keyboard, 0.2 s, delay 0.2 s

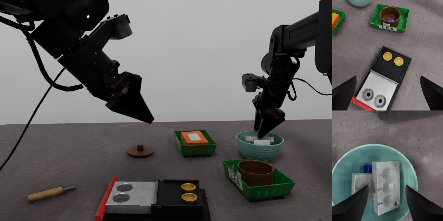R 250 232 741, -26 96 11, 9 -9 99, 49. L -48 114 469, 63 73 28, 42 -1 -91, 83. Camera 307, 0 23 97, 100 0 0

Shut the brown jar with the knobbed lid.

R> d3 r19 s2 L> a3 f8 w18 q2 x1
